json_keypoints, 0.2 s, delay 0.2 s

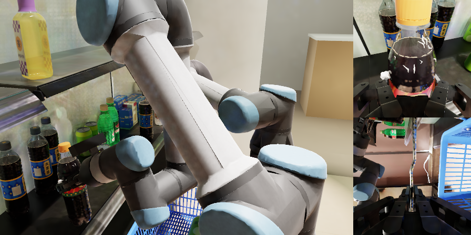R 299 -102 22, -1 99 -11, 0 -11 -99, 6. L 532 171 148, 80 -26 -54, -31 -95 0, 59. Camera 77 765 584, 25 -91 -34, -97 -26 0
{"right": {"points": [299.9, -221.2, 34.6, 298.7, -100.5, 34.5, 298.7, -103.4, 8.7]}, "left": {"points": [435.7, 202.5, 212.9, 519.5, 133.6, 148.4, 544.2, 208.1, 148.6]}}

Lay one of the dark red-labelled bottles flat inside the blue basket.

{"right": {"points": [299.7, -221.0, 34.8, 298.5, -100.7, 31.7, 298.5, -102.8, 11.8]}, "left": {"points": [413.6, 180.0, 224.6, 497.7, 130.6, 151.9, 510.4, 167.3, 152.1]}}
